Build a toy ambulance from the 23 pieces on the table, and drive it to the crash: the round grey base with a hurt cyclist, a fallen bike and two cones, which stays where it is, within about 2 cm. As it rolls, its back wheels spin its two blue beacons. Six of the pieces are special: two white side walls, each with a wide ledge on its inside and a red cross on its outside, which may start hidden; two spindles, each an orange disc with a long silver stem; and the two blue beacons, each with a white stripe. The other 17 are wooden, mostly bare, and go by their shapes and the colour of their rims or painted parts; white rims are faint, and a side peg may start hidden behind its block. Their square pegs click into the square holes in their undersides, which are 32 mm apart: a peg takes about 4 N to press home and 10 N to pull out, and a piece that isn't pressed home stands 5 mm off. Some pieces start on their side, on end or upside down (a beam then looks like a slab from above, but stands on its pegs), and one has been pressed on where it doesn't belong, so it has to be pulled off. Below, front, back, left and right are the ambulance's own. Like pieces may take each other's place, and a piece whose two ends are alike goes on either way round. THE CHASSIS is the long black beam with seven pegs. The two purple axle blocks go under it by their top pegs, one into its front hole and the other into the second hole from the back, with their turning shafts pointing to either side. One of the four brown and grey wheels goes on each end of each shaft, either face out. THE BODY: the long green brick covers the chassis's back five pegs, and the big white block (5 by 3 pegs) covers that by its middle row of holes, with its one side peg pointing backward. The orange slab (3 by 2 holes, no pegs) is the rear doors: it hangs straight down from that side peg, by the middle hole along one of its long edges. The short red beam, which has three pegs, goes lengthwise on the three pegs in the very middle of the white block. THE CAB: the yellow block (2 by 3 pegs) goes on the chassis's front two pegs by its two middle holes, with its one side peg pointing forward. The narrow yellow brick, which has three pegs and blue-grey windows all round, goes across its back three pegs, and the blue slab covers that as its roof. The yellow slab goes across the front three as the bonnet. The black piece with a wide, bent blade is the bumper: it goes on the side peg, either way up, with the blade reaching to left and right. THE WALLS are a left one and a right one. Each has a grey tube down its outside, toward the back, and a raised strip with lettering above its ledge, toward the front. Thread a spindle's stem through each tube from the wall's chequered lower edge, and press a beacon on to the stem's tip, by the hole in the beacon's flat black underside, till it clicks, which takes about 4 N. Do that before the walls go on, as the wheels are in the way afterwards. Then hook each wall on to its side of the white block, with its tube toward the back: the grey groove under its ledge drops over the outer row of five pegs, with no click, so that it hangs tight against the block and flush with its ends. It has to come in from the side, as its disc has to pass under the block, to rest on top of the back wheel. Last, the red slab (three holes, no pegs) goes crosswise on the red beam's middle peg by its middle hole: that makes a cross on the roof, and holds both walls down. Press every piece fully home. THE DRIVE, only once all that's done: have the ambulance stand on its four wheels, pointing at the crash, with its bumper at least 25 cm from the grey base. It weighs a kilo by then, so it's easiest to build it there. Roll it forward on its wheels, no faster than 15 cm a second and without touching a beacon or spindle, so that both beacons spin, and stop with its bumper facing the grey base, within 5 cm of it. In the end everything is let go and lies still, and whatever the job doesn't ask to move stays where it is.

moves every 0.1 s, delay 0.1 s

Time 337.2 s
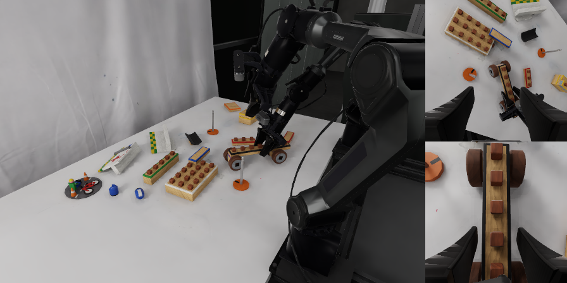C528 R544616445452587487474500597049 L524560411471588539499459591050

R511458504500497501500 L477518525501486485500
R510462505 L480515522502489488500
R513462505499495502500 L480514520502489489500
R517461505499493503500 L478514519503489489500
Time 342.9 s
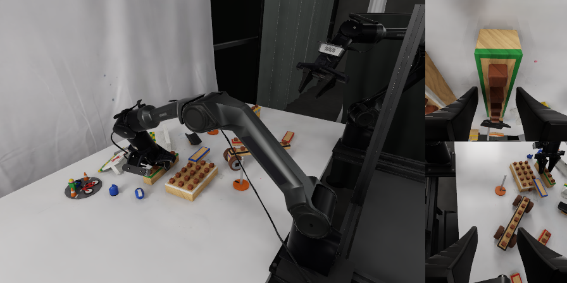C528 R576564442445570455429489569049 L460621428521586546408501540050

L500505507
L499502506
L499500506
L499499506
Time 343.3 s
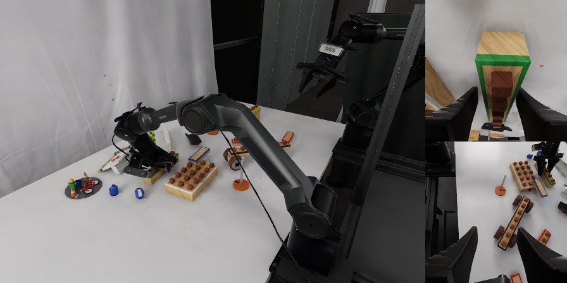C528 R576564442445570455429489569049 L461622429522586546409502540050

L499499506
L499499505
L499499503
hold
hold
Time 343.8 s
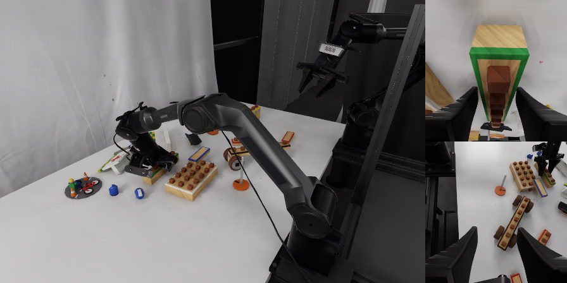C528 R576564442445570455429489569049 L461622430521586546409501541050

hold
L500499500500501501460
L500500500500501500460
L500500500500500500464
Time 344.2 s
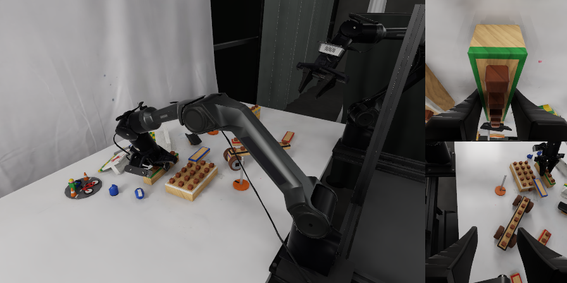C528 R576564442445570455429489569049 L461622430521586546409500541033

L500500500500500500469
L500500500500500500469
L501500499500500500469
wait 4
L499485500501498503490
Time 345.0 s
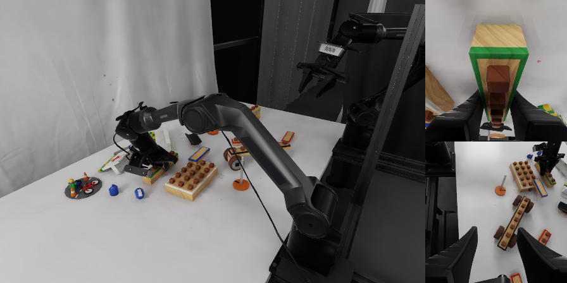C528 R576564442445570455429489569049 L461622430520586546409500541031

L497470501503496506490
L508459509504499507490
L519453518504504507490
L531461524503508505490
